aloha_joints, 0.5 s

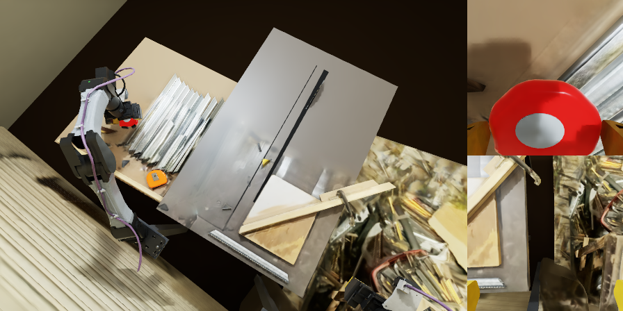R joints -12 77 97 -84 -5 -12, 273 -350 301, 44 0 -90, 3 -100 1, 93. L joints 43 132 112 -70 0 -2, 325 611 50, -1 -1 -100, 71 -71 0, 75. Camera 225 40 1017, 21 14 -97, 55 -83 0
[0.749, 2.298, 1.947, -1.229, 0.005, -0.037, 0.81, -0.205, 1.349, 1.691, -1.467, -0.093, -0.214, 1.00]

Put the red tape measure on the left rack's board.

[0.824, 2.513, 2.250, -1.251, 0.011, -0.013, 0.37, -0.205, 1.349, 1.691, -1.467, -0.093, -0.214, 1.00]
